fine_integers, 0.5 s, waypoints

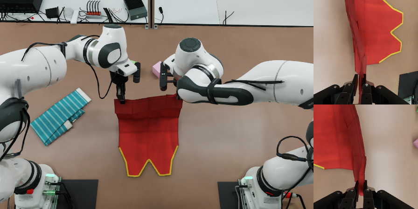R 356 -130 214, 1 1 -100, 100 -3 1, 12. L 331 132 193, -43 -3 -90, -90 -2 43, 13. Camera -147 -15 1145, 44 -1 -90, 1 -100 2
35589,-12990,21421,22538,21861,228,1180,33106,13225,19262,19902,-19379,-4217,1290

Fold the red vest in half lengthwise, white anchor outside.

44846,-11420,8825,22037,22412,-26,13,43311,12702,7949,18132,-17784,-6734,38
